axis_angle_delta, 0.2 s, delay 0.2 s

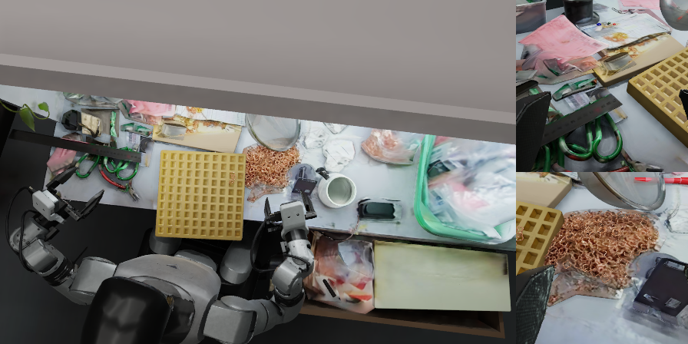R 261 -188 140, 71 39 -58, 48 -88 0, 82. L 163 275 174, 88 -38 -27, -39 -92 4, 82. Camera 248 -124 1011, 6 2 -100, 29 -96 0

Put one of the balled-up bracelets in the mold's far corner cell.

right position: 4.6 4.1 -4.0; rotation: -0.50 0.85 0.17 13.1
